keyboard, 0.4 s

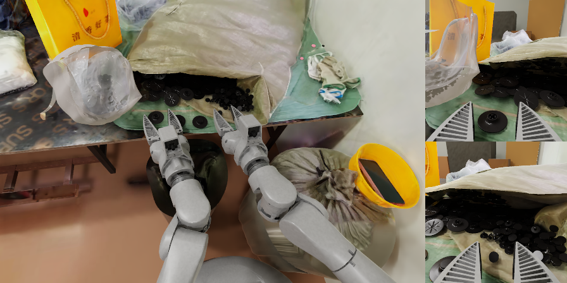R 92 560 421, -27 32 91, 96 0 28, 48. L -113 560 389, -36 24 90, 93 0 37, 63. Camera 601, 9 87 48, 100 -10 0

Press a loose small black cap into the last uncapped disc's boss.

R> r1 z2 L> a5 f1
